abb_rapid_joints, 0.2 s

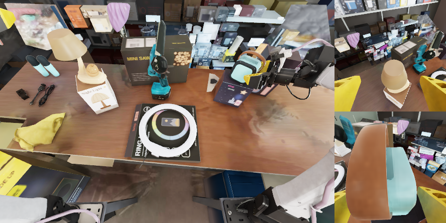R joints -26 114 90 -28 -65 -46, 485 -381 198, 63 70 -32, 73 -68 -5, 93. L joints 28 99 121 -56 55 31, 424 378 432, 81 -50 -31, -54 -84 -5, 93. Camera 63 -7 548, 54 -2 -84, -2 -100 1
T_ROB_R: MoveAbsJ [-26.3,114.2,90.3,-27.9,-65.3,-46.1], vmax, fine, tool0;
T_ROB_R: g_MoveTo 92.7;
T_ROB_L: MoveAbsJ [27.7,99.0,121.5,-55.6,55.2,30.7], vmax, fine, tool0;
T_ROB_L: g_MoveTo 93.3;

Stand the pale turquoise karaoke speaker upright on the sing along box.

T_ROB_R: MoveAbsJ [-26.6,113.2,91.1,-28.1,-65.9,-46.6], vmax, fine, tool0;
T_ROB_R: g_MoveTo 94.0;
T_ROB_L: g_MoveTo 94.0;
